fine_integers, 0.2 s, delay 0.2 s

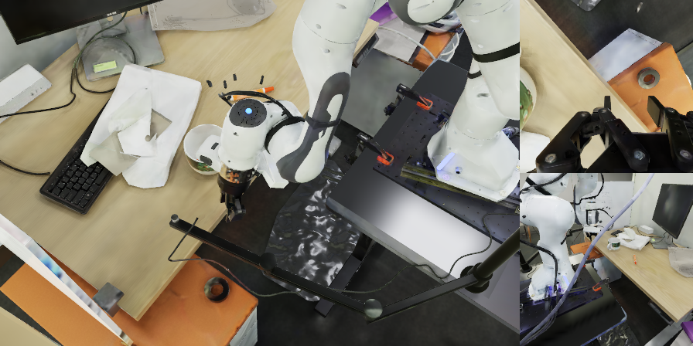R 376 437 77, 7 18 -98, -80 60 5, 52. Camera -9 835 1183, 30 -41 -86, -81 -59 0
37632,43746,7710,-13262,26832,1919,5193

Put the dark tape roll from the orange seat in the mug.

34954,46821,3157,-12801,26403,2283,5176
